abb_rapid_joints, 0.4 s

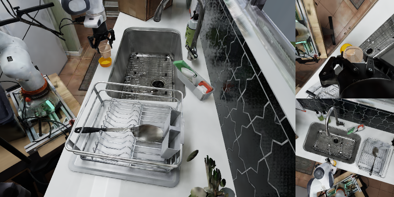R joints -13 -25 -2 -147 -2 123 81, 394 -104 335, 2 -2 -100, 100 -8 2, 73. Camera 28 -891 895, 43 49 -76, 76 -66 0
MoveAbsJ [-12.7,-25.3,-2.0,-146.6,-1.6,122.8,81.1], vmax, fine, tool0;
g_MoveTo 73.4;

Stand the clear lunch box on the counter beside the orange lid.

MoveAbsJ [-8.6,-14.7,4.6,-136.0,2.1,121.6,89.4], vmax, fine, tool0;
g_MoveTo 32.6;
